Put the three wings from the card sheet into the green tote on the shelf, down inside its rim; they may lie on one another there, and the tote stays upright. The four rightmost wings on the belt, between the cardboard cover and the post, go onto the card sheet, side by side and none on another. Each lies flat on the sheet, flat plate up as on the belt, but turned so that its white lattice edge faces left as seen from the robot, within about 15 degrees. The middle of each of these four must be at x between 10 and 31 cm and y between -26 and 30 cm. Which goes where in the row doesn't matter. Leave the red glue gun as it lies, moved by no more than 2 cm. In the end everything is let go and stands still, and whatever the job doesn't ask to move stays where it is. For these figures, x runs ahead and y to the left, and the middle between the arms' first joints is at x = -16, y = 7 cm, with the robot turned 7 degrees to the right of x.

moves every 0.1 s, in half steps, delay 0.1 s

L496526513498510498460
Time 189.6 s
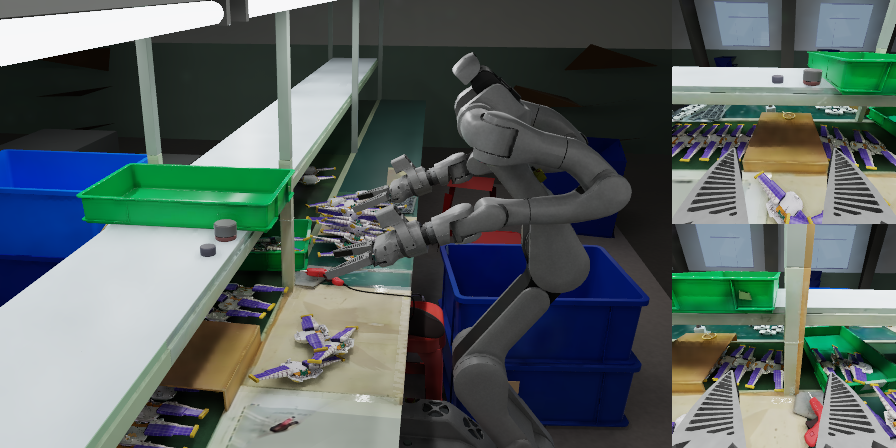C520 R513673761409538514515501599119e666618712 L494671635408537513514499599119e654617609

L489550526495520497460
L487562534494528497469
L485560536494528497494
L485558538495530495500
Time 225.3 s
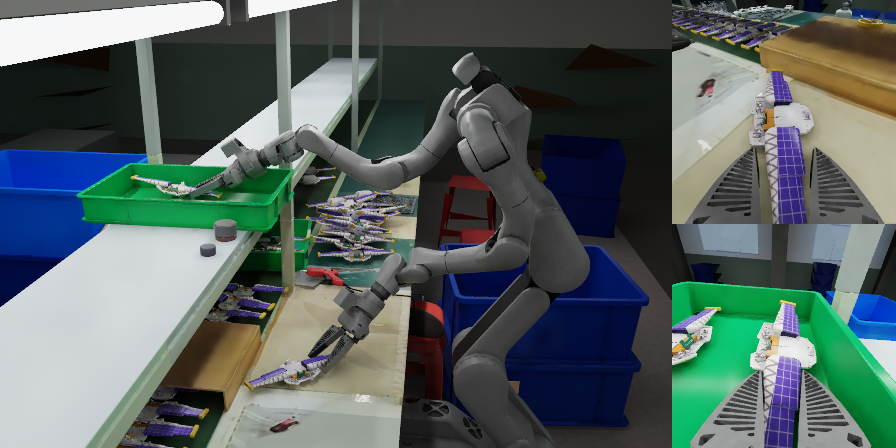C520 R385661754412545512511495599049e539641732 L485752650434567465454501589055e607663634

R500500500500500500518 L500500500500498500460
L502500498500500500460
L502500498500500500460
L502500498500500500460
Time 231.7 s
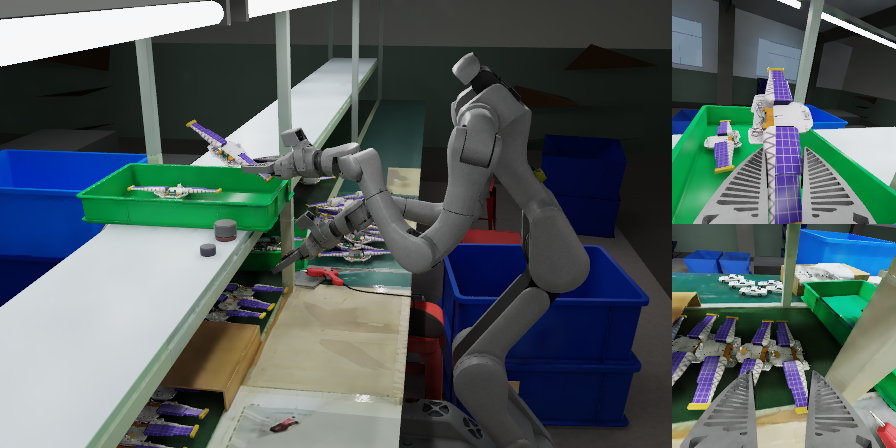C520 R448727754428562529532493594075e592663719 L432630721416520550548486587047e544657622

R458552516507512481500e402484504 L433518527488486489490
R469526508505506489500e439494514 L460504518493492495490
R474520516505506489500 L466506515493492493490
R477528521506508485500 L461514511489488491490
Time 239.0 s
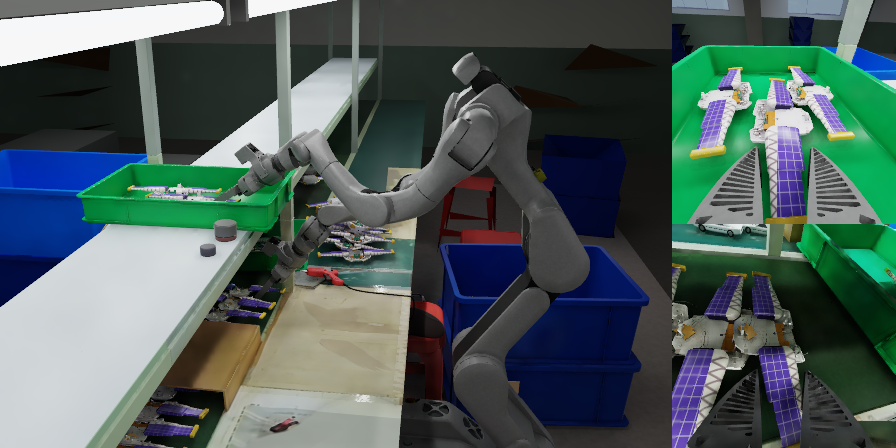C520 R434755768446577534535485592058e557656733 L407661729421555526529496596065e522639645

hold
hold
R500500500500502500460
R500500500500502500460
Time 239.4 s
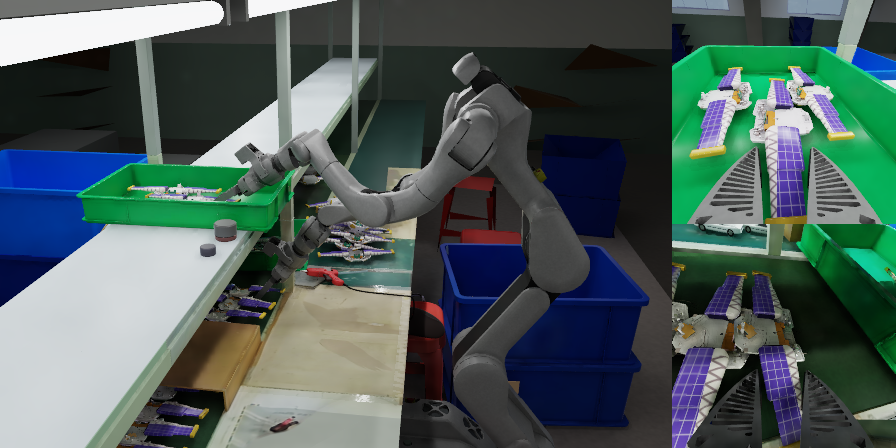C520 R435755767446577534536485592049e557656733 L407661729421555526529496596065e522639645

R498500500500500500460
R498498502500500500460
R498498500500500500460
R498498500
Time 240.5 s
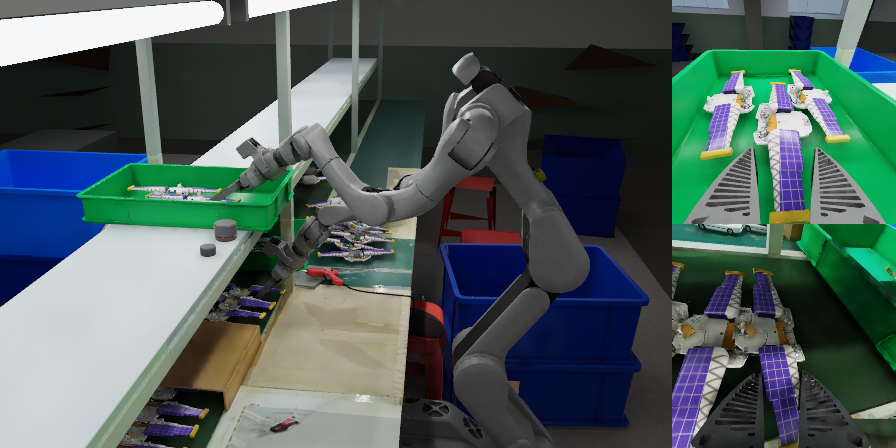C520 R435755767446577534536485592049e557656733 L410651727420554527530496595077e524641644

L533430502514508526500
L546454494516512530500
L552464483514512530500
R504474501 L559474476510510529500
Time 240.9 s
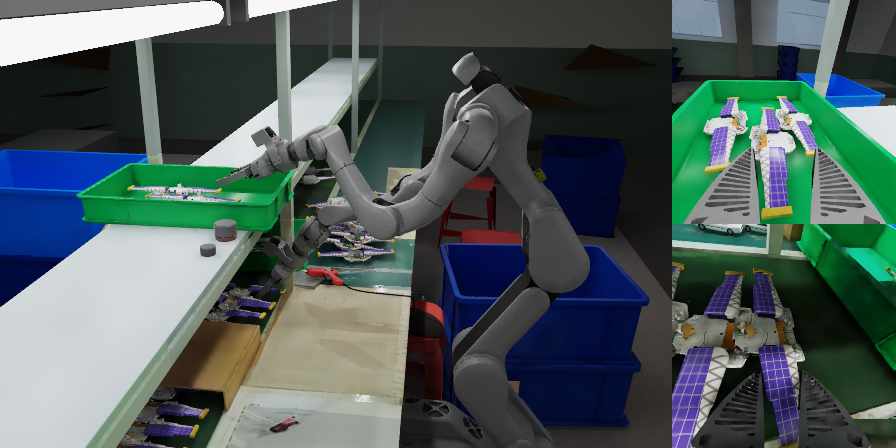C520 R435755767446577534536485592049e558656733 L418640728415536539539492592077e530647635

R506446501 L563480475508510525500
R509446491503496504490 L565486475503512520500
R511458478505492505490 L565488475501512518500
R516472468505486505490 L567490476500512516500
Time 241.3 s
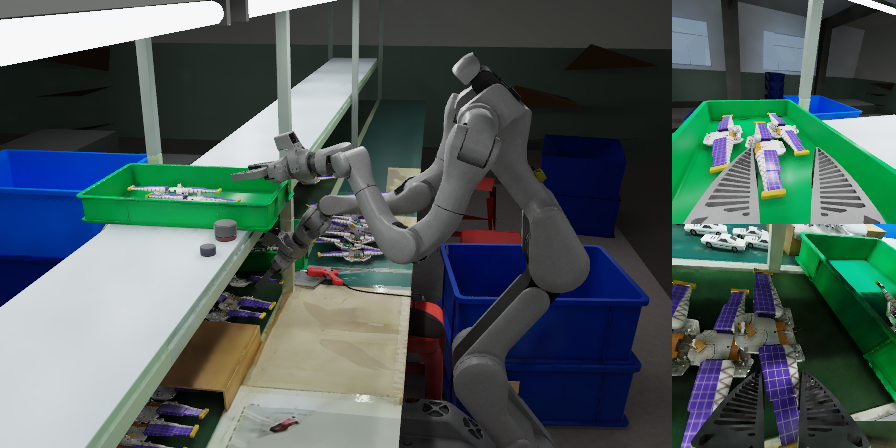C520 R434744765443575533534485593049e562658733 L431635725415521548548495588077e540654618

R515478464505482505490 L569494476498514514500
R519484461507478507490 L569496476495514511500
R521488461507476507490 L567496473495514511500e549500433
R529494464505474503490 L569498476495514509500
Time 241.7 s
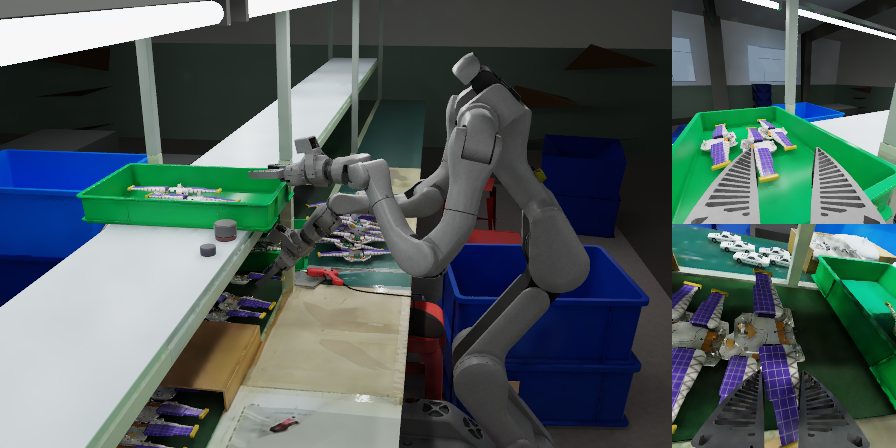C520 R436739756435571526521483596049e572663736 L446633721419515557557501582077e549654603

R532496469505472503490 L569504476493514509500
R534498471506472501490 L569506476493516507500
R535500473506472501490 L569510474491516505500
R535500473506472501490 L569522476488518504500
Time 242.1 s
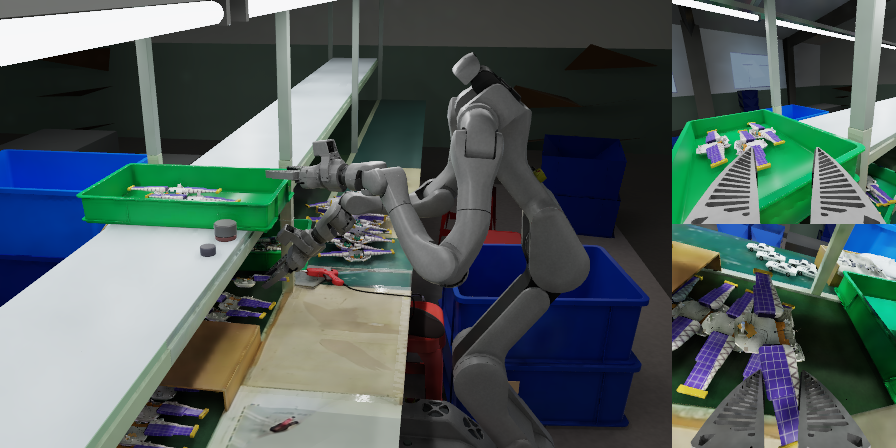C520 R441737749429569515502481598049e582665744 L459634716425514564565508575077e558650589

R537500475506472501490 L570530478488520502500
R535498475504472501490 L559548478486522498500
R535496475504470501490 L552560479483522496500
R537496475504470501490 L539568476483520492500
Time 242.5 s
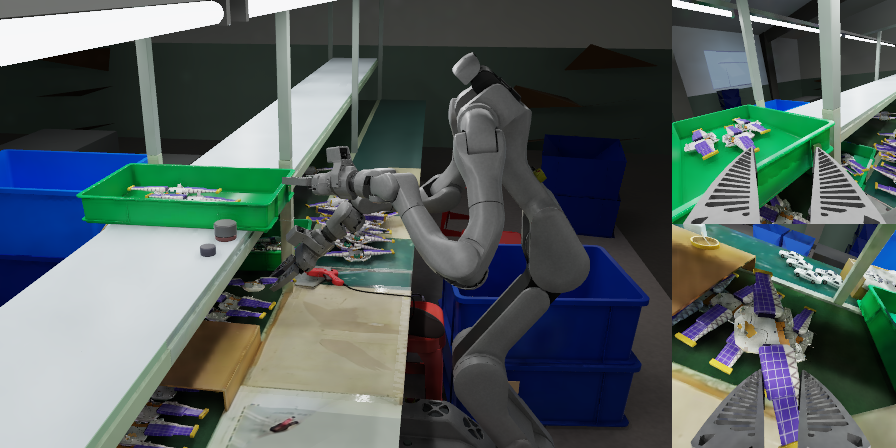C520 R447736743427569502483479596049e589666755 L471640712435520573576515564077e565640576

R537496475506472501490 L531574476484520490500
R539496474506472499490e531490546 L520574473484520490500
R539496472504470499490 L516574471484520490500
R541496472504470499490 L512570468484518490500e503462479
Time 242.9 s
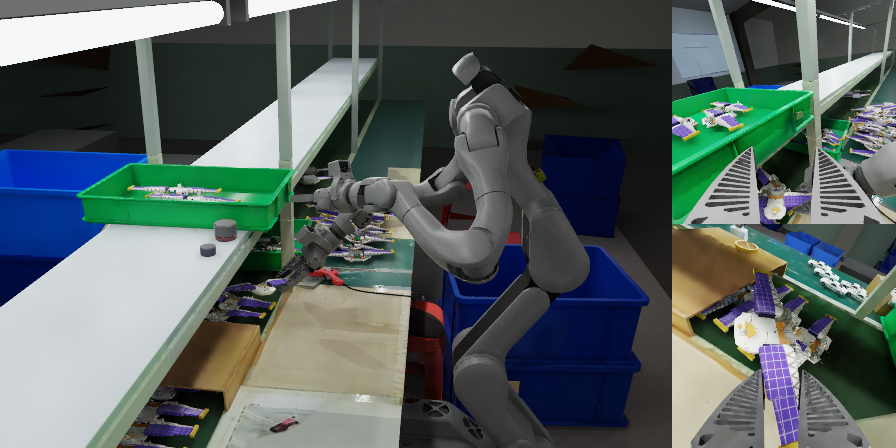C520 R454734737428569489464477590049e594663765 L476654707448532579585515550077e568630568

R541496472506472499490 L509570466486518490500e498466484
R541494472506472499490 L507568463486518490500
R541494472504470499490 L505566461484518490500
R541494474504470499490 L502564459484518490500
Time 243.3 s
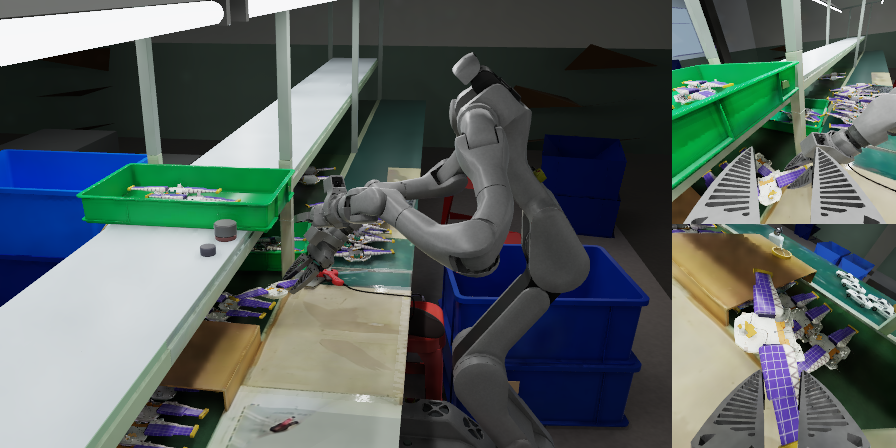C520 R461733731432570477447475581048e597659775 L480668700463544582593511536077e566623565

R541494474506470499490 L500560458487518492500
R543492472506470499490 L500558456487518492500
R539488474504470499490 L502558455487518492500
R537486475504472499490 L498556456487518492500
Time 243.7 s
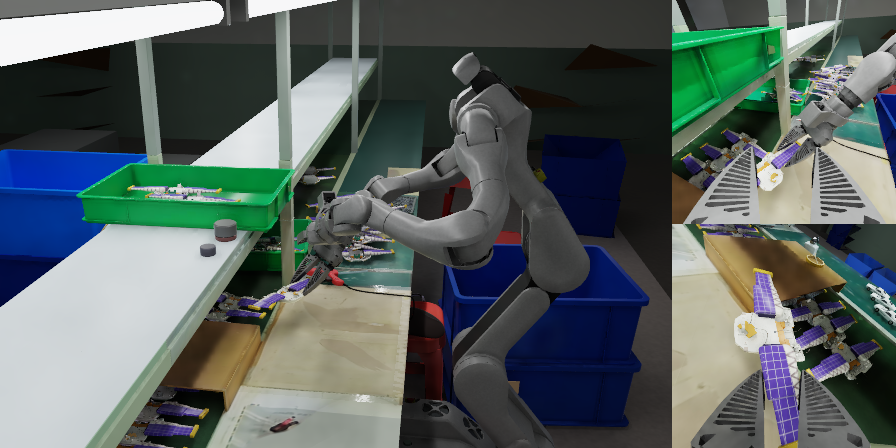C520 R470732726439571466431474568048e598654784 L483681692478553582597505522077e562618564

R539488474506472499490 L498554454487516492500
R539486472504470499490 L496550454487516494500
R537484473504470499490 L500552456489516493500e477512511
R539484474506470499490 L500552458491514493500e480518513
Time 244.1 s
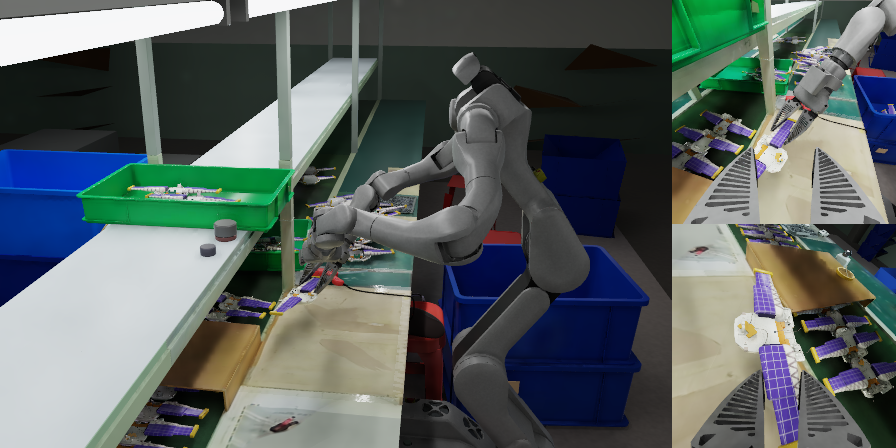C520 R479729720449574456418473550048e598649791 L486695682495562578600498509077e556617565

R541484472504470499490 L505554465491514491500
R539484474504470501490 L504558467491514493500
R541486474504470501490 L498556472493512495500
R537486477504474499490 L501560482495510495500
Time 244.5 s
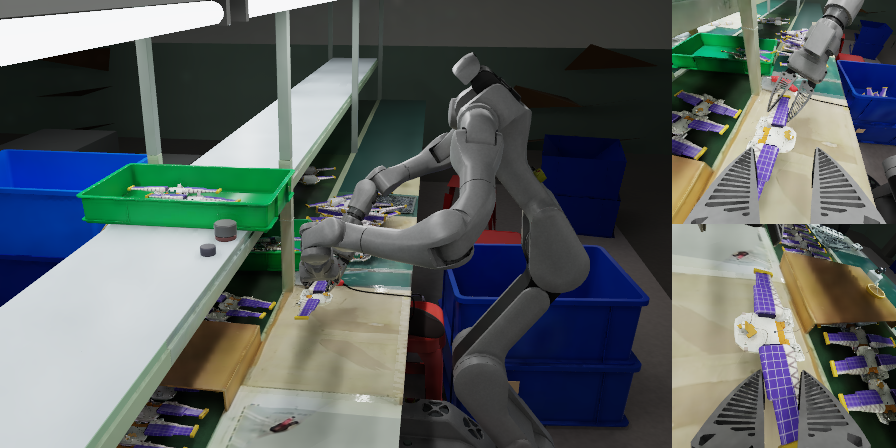C520 R486727715458575449410473535048e596645795 L489706676505566575600492500077e552620568

R530488482504480499490 L501558492495510497500
R517492490502488500490 L496536499498506500500
R507496493500494500490 L493526509
R503498495 L498534512
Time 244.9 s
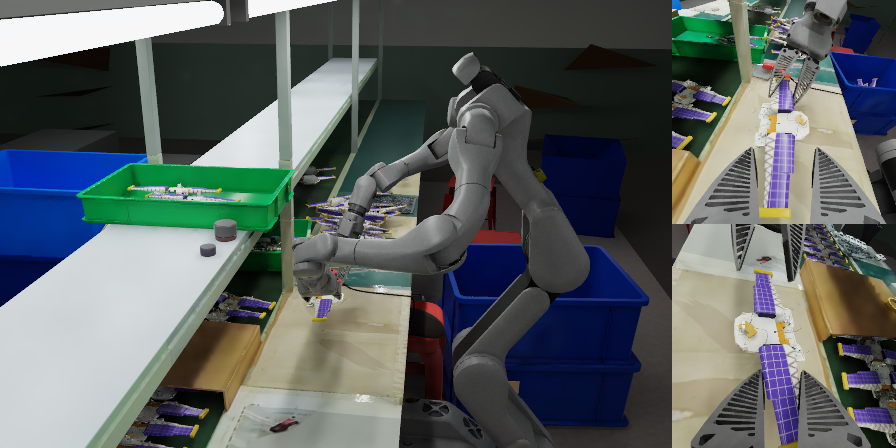C520 R490725713463576447407473526048e595643797 L491715676510567573599489496077e549624571

R504502497 L498534514e487508510
R504502497 L493526511e485502508
R504502497 L489516508
L491514507
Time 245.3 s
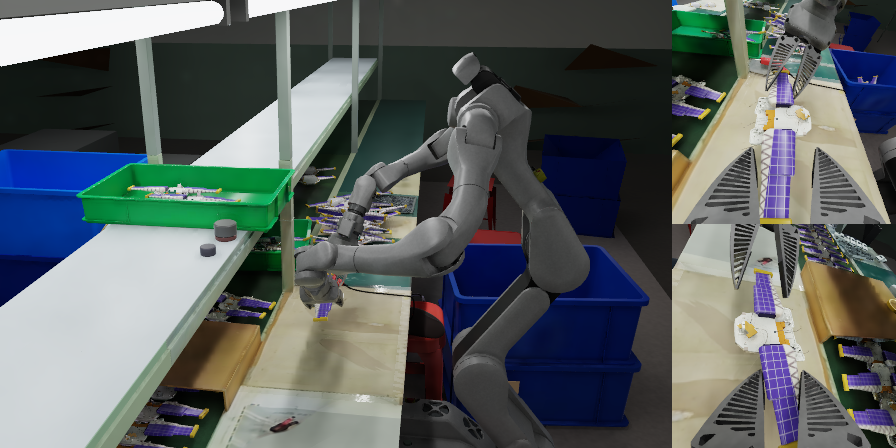C520 R490725713463576446407473526048e595643797 L491721678510568573599489496077e547626573

L493514507
L493512505
L493512505
L495512505
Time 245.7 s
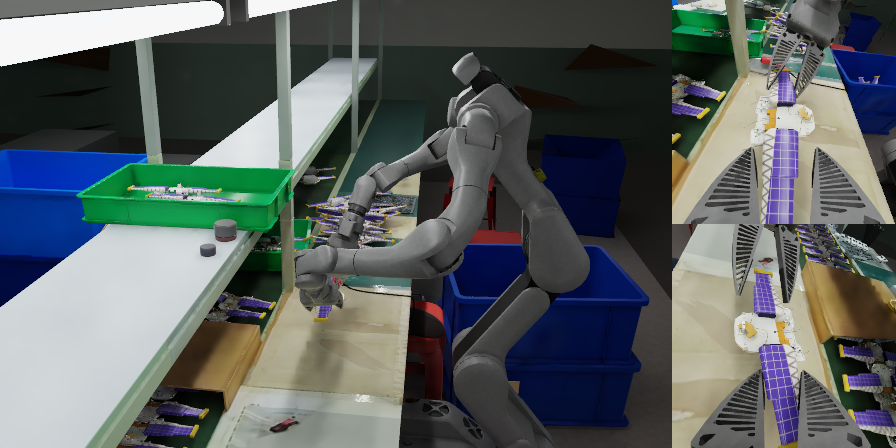C520 R490726713463576446407473526048e595643797 L492723679510567573599489496077e547627574

L495512505
L492510503
L492506501
L492504501e492494501
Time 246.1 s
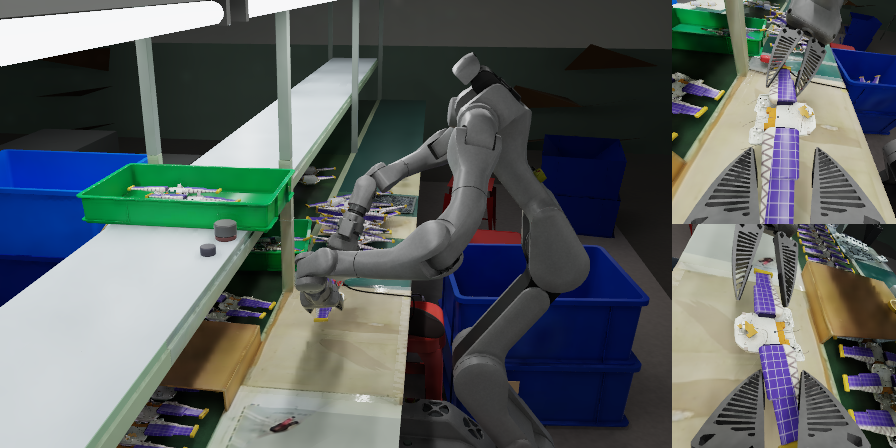C520 R490726713463576446407473526048e595643797 L492725679510567573599489496077e547628574

L494502501e492492499
L490498499
L490498499
L494498501
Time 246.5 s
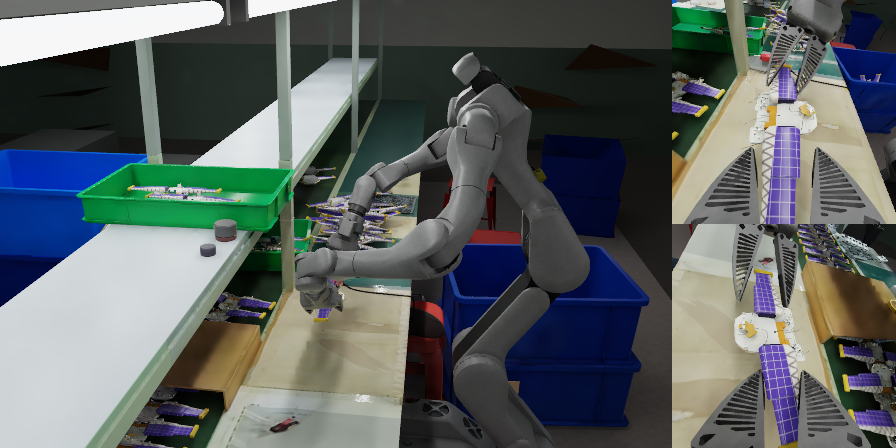C520 R490726713463576446407473526048e595643797 L492725679510568573599490496077e546627574

L496498501
hold
hold
hold
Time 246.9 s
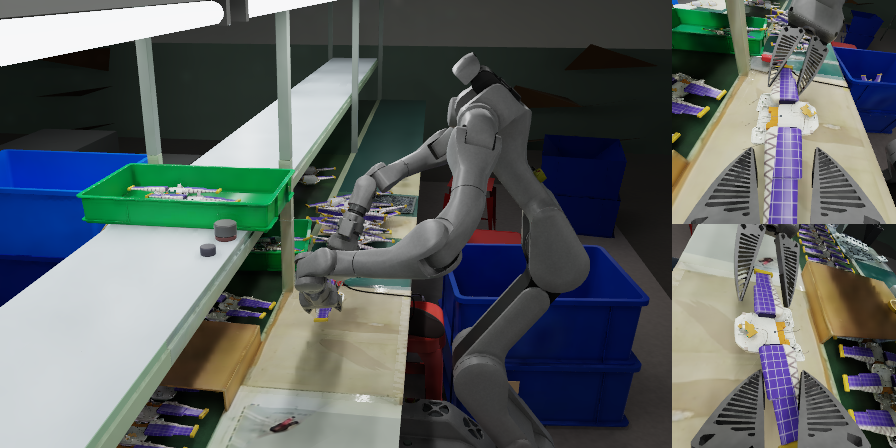C520 R490726713463576446407473526048e595643797 L491725679510568573599490496077e546627574

L500500500500500500460
L500500502500500500460
L500500502500500500460
L500500500500500500460
